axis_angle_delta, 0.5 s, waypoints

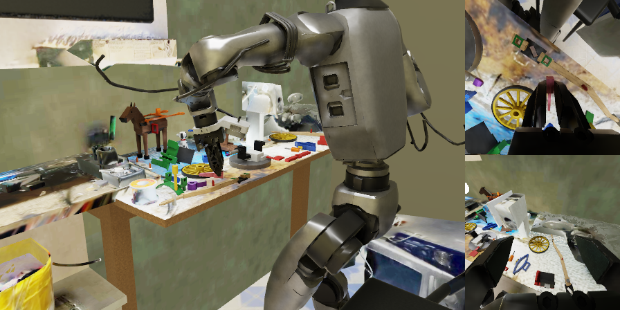R 164 -276 203, 90 36 -25, 37 -93 -3, 82. L 181 190 32, -19 -14 -97, -59 81 0, 10. Camera -363 749 302, 64 -71 -29, -74 -67 0

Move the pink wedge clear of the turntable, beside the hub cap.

right position: 0.0 0.0 0.0
left position: 0.1 0.4 -0.4; rotation: -0.98 -0.20 -0.06 0.2; gripper: 0.0
